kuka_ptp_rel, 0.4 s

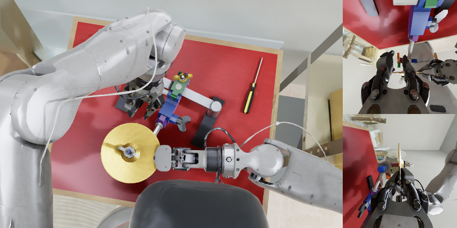R joints -23 -42 -12 -110 -127 21 -24, 246 68 211, -11 99 -2, -2 2 100, 4. L joints -29 -84 52 -73 -61 17 -80, 354 121 179, -49 10 -87, -30 -95 5, 20. Camera 179 26 1255, 16 2 -99, 13 -99 0

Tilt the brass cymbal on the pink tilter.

R: PTP_REL {A1 0.01, A2 -0.10, A3 0.02, A4 0.01, A5 -0.08, A6 0.06, A7 0.06}
R: GRIP(0.0)
L: PTP_REL {A1 -1.23, A2 -1.01, A3 3.11, A4 -2.58, A5 -3.09, A6 -1.16, A7 3.06}
L: GRIP(16.5)
